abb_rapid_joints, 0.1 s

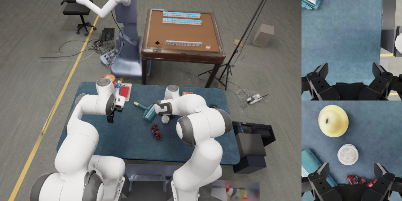R joints 21 9 -6 -139 1 147 29, 475 -118 119, 0 0 -100, -86 -51 0, 85. L joints 0 -41 -1 -155 0 113 46, 324 249 308, -2 1 -100, -100 2 2, 85. Camera -186 -8 1255, 57 2 -82, 7 -100 2
T_ROB_R: MoveAbsJ [21.5,8.7,-5.8,-138.8,1.2,147.4,28.9], vmax, fine, tool0;
T_ROB_R: g_MoveTo 84.9;
T_ROB_L: MoveAbsJ [0.5,-40.6,-0.5,-154.6,0.1,112.9,46.1], vmax, fine, tool0;
T_ROB_L: g_MoveTo 85.0;

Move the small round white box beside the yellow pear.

Stop;
